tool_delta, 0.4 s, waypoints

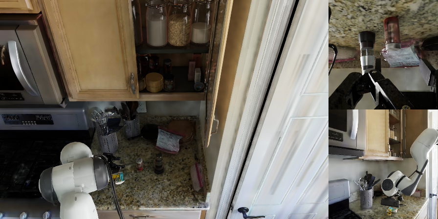R -255 1159 901, 73 53 44, -48 -5 87, 60. Camera 1290, 0 64 77, 100 0 0

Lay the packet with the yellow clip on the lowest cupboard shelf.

R559528418538520522499
